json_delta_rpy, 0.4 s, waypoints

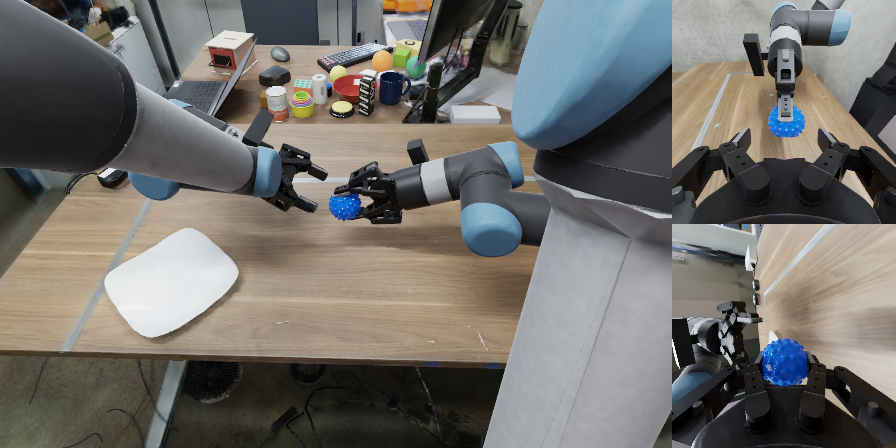R 549 18 126, 15 89 -44, -8 -43 -90, 47. L 561 73 147, -16 -88 -44, -99 17 0, 85. Camera 18 19 626, 69 3 -72, 2 -100 -2

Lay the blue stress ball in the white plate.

{"right": {"position": {"x": 0.0, "y": 0.0, "z": 0.2}, "rotation": {"roll": 0.0, "pitch": 0.1, "yaw": 0.0}, "grip": 0.08}, "left": {"position": {"x": -9.6, "y": -37.9, "z": -16.5}, "rotation": {"roll": -0.2, "pitch": 0.1, "yaw": -0.2}}}
